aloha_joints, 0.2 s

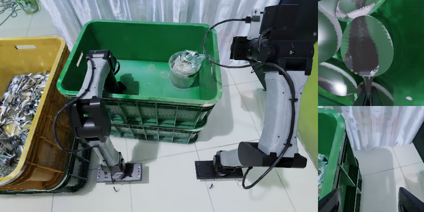R joints -4 81 117 -75 0 0, 330 -254 522, 78 -6 -62, -8 -100 0, 59. L joints 1 102 93 -93 5 -36, 277 219 260, -21 -10 -97, 61 -79 -5, 4. Camera -120 33 941, 48 0 -87, -3 -100 -2
[0.019, 1.783, 1.623, -1.624, 0.094, -0.633, 0.04, -0.069, 1.414, 2.050, -1.305, 0.005, 0.003, 0.60]

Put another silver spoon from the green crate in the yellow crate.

[-0.050, 1.808, 1.647, -1.636, 0.097, -0.705, 0.00, -0.069, 1.414, 2.050, -1.305, 0.005, 0.003, 0.61]
